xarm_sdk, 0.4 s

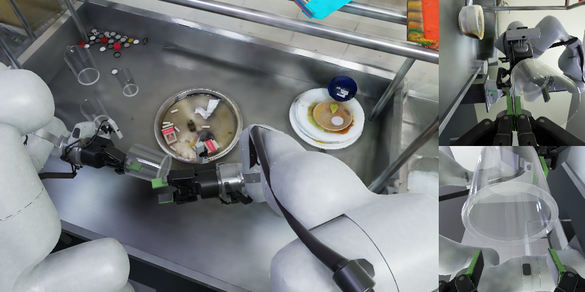R 270 260 228, -47 88 0, 0 0 -100, 88. L 336 355 190, 0 -100 6, 1 6 100, 4. Camera 1 -10 974, 51 18 -84, 33 -94 0
right.set_servo_cartesian([270.3, 260.1, 228.3, -89.9, 0.2, 28.2])
right.set_gripper_position(849)
left.set_servo_cartesian([335.6, 355.4, 189.8, 86.8, 0.3, -0.1])
left.set_gripper_position(37)

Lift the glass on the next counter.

right.set_servo_cartesian([292.3, 261.9, 227.4, -90.0, 0.4, 28.1])
right.set_gripper_position(850)
left.set_servo_cartesian([334.4, 354.6, 190.1, 86.8, 0.4, -0.1])
left.set_gripper_position(0)
